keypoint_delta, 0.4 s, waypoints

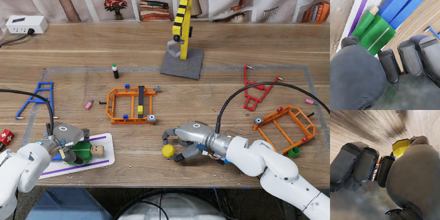R 15 842 355, -50 85 -19, 35 0 -94, 36, tips -36 -147 228, -33 -193 230, -10 -145 132, 11 -149 125, 27 -153 115. L -261 825 352, 1 100 -2, -2 2 100, 53, tips -34 135 238, -33 196 237, -4 146 139, 19 148 135, 33 153 123. Camera 879, 0 86 52, 100 0 0

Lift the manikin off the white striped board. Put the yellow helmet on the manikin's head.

R579463521440435488409438553 L601432551528499457520501544
